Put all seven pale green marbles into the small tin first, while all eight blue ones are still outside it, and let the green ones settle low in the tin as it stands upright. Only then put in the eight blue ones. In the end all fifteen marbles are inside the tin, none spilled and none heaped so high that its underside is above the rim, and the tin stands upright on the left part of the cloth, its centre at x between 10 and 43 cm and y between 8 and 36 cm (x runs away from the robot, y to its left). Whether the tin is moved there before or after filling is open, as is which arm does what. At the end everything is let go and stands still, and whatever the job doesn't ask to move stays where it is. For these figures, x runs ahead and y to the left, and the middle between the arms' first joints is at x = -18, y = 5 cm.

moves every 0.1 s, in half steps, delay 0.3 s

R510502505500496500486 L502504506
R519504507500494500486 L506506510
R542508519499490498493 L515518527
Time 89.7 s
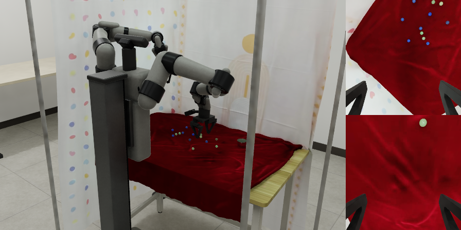C520 R538678659497600498566504575089e547589586 L492626734521595521515518403089e411558707

R561508532500488497500 L523528533e531500505
R584512547503486497500e509502529 L528540552496504501500e542508512
R595514553502484499500e511510538 L530544564497506503500
R606512560500484497500 L526548575494508505500
R598514564502482499500 L514564575489510512500
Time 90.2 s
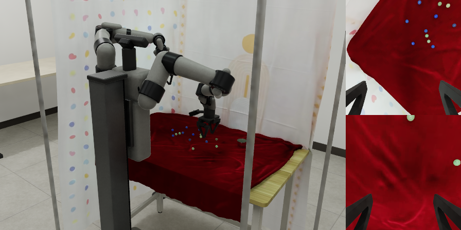C520 R546680665498600498559503580075e548591588 L494631742520596521516518403089e414560709

R597522559500482500500 L499566577488512513500
R592530553498482501500 L492562575485514513500
R586528553498484501500 L487552566485516513500
R581524552500484503500 L478548558486516514500
R562522542500486503500 L481538540486516514500
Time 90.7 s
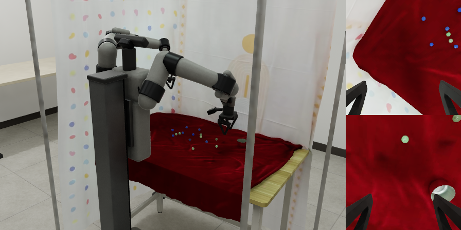C520 R574682680501600501546499589075e550596599 L496643763514598515507514401089e425567714

R547522531498490501500 L483528530488514513500
R528518518497494503500 L492518515489512512500
R513514515 L498514507491510508500
R507510502 L504508499495506504500
R502508496 L503504495
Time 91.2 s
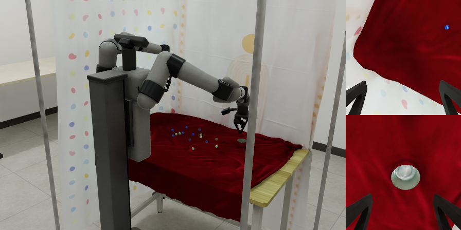C520 R592685692501600502536498593075e551605613 L490652777503600504495504400089e434572716

R499508493 L503502495
R499508493 L503500495
R499508493 L503502495
R499508493 L503500495
R499506493
R499504496
hold
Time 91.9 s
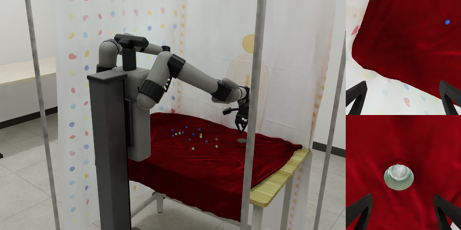C520 R593686693500600501535499594075e551607617 L490653778500600501492501400089e437573716

hold
R500512497
R502526496
R502550493
R499564496
R496562501
R495554504
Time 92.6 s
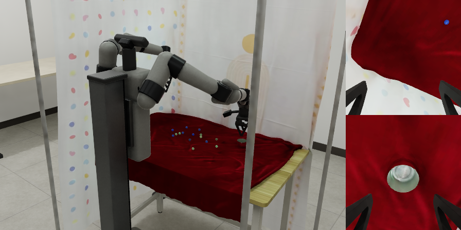C520 R594690691500600499535501594075e550609617 L490653777500600501491501400089e437573716

R498534510
R501520510
R501506510504498499471
R502500509504500499471
R501498507503500497483
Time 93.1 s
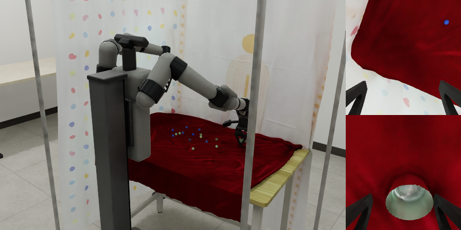C520 R594702690499600498535502594075e549615620 L490653777500600501491501400089e437573716

R501500507503500497494
R502500506504500499494
R504498505504500499494
R501490502502500499504
R500478503
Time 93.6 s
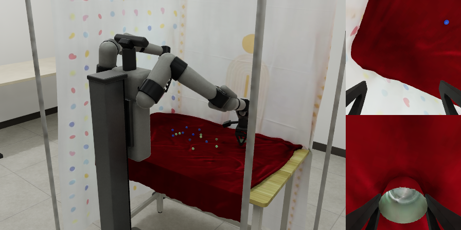C520 R594703691500600500535500594053e549615620 L490653777500600501491501400089e437573716

R485456504
R470442505
R435448513499498498500
R408468518500496497500
R381490520500494500500
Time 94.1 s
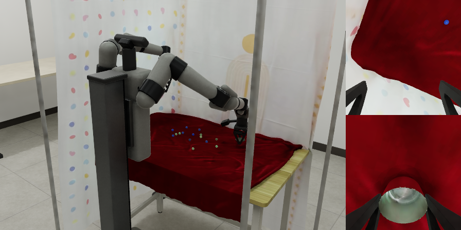C520 R590700692499600501534500594053e549614618 L490653777500600501491501400089e437573716

R378496520498494501500
R382494524500494500500
R384490527502494499500
R381488533504492499500
R372490535504490499500
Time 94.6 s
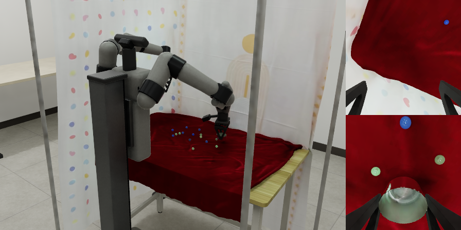C520 R561696695500600498531502595053e550610614 L490653777500600501491501400089e437573716

R375490532504490499500
R377490534503490500500
R377490534502490499500
R372490532502490499500
R374490528501490502500
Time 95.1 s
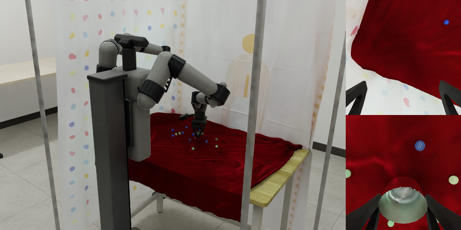C520 R533696700499600499526501597053e548612619 L490653777500600501491501400089e437573716

R383490529501492502500
R407500521
R422510516500494500500
R460516508
R482522500
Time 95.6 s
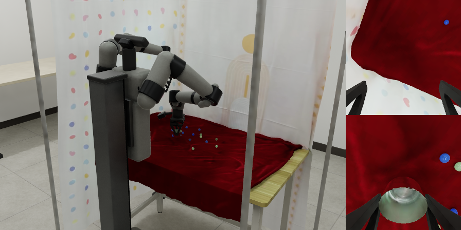C520 R501695708499600501519499598053e542618633 L490653777500600501491501400089e437573716

R497514500
R502506499
hold
hold
hold
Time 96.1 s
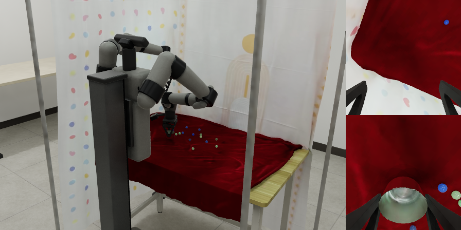C520 R496698708499600500518500598053e538621638 L490653777500600501491501400089e437573716

R500510500
R500518500
R500526500
R500526500
R496518501
R496512501
R497504503500498500518
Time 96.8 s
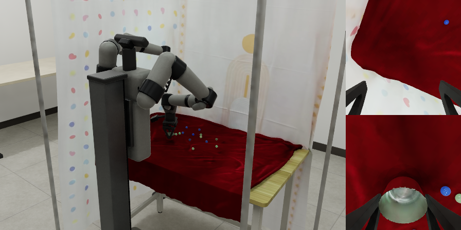C520 R497701708500600500519500598053e537622638 L490653777500600501491501400089e437573716

R500502503500500500518
R498502501500500500513
R500502500
hold
hold
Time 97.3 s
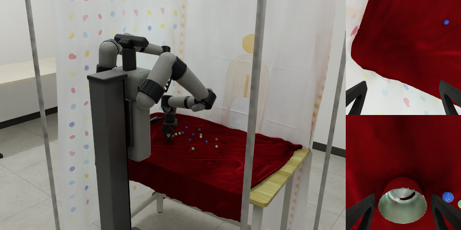C520 R496703709500600500519500598069e537623638 L490653777500600501491501400089e437573716

hold
R500488500
R500474500
R503458500
R504448502
R515464511499496498500
R521480524499492498500
R535490560499478498460
R548496588497470500460
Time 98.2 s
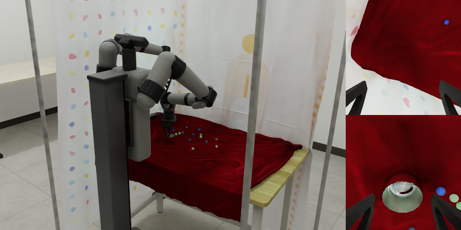C520 R495697709500600501517499599069e537620639 L490653777500600501491501400089e437573716

R542502587500470500466
R527514566500474500487
R509522529499484498500
R499520511
R494510500
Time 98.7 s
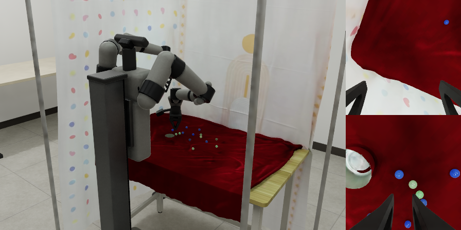C520 R505697726499600501497499600022e535618644 L490653777500600501491501400089e437573716

R494502502
hold
hold
hold
hold
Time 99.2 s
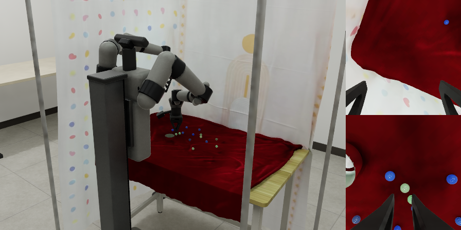C520 R505700728500600500492500600021e533619647 L490653777500600501491501400089e437573716

R503508503
R505520503
R504528502
R498528501
R496520501
R496516501
R498512501
R497508500
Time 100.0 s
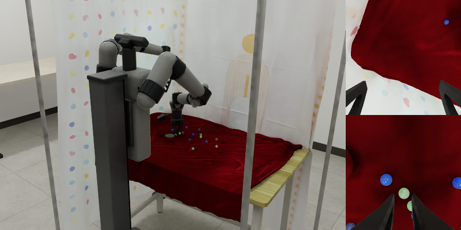C520 R506705728501600500493500600021e532621647 L490653777500600501491501400089e437573716

R497504500498500501488
R498500501500500500488
R497500500500500500494
R500500500
hold
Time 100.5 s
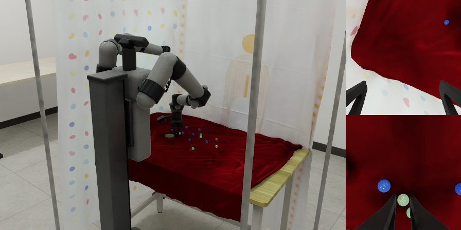C520 R506707729500600500493500600014e531622648 L490653777500600501491501400089e437573716

hold
R499488498
R500476500
R494448492
R496426483
R480440452
R460470421
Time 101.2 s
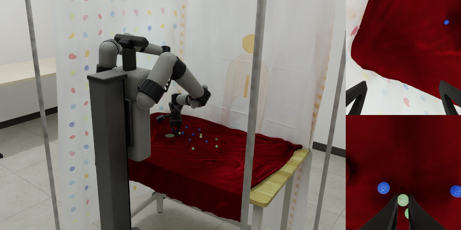C520 R504703729499600501492499600012e532621646 L490653777500600501491501400089e437573716

R456500414
R469508432
R485508463
R496512480
R498506491
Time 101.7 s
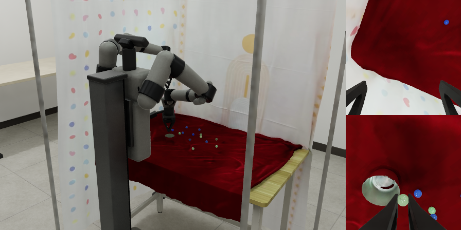C520 R494696715500600500490500600012e537617642 L490653777500600501491501400089e437573716

R500504494
R504500499
hold
hold
hold
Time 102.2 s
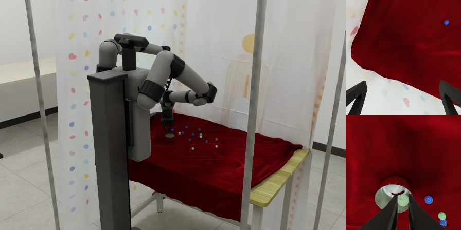C520 R493697711500600500492500600012e538617640 L490653777500600501491501400089e437573716

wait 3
R502506499
R503510495
R503510495498500501508
R502510496498498501508
R503494503500498500506
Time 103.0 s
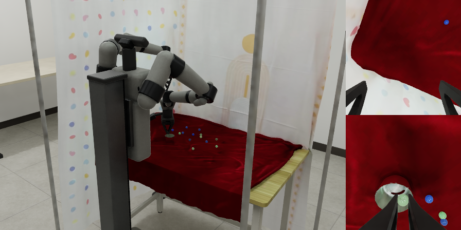C520 R493697711500600501492499600012e538617640 L490653777500600501491501400089e437573716

R505482506
R530482532499500498505
R550482562499500498505
R571490581
R564498582
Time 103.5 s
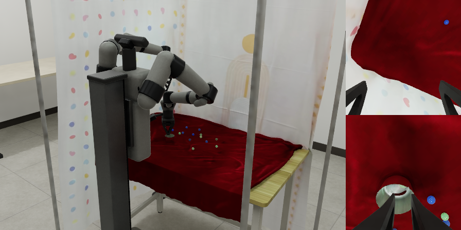C520 R494697712499600501492499600020e538617640 L490653777500600501491501400089e437573716

R545512562
R527522545
R506528519
R491528505
R493514498
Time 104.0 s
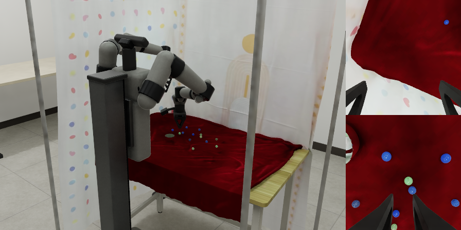C520 R511696730501600502494498600024e535616646 L490653777500600501491501400089e437573716

R493504501
R496500501
R497500503
hold
R496500501
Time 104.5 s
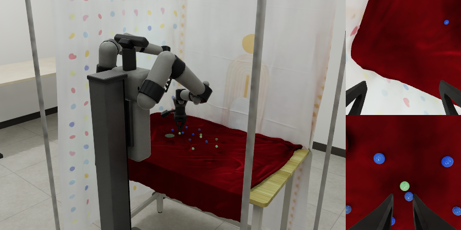C520 R511700731500600500493500600024e533618648 L490653777500600501491501400089e437573716

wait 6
R498510501
R497520503
R496526501
R494526500
R497522500
